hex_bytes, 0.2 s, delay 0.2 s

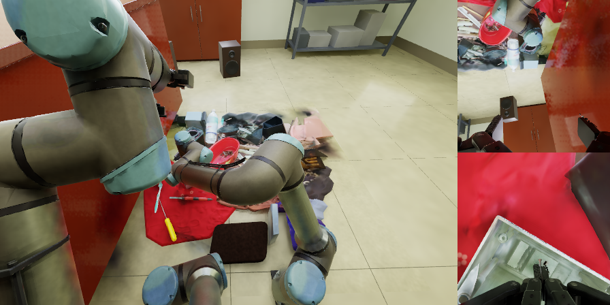R -219 853 602, 1 100 0, 48 0 88, 3. L -164 200 424, -13 56 82, -99 -15 -6, 88. Camera 889, -2 73 68, 100 2 0

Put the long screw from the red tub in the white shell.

800800800800800800D04800800800800800800000
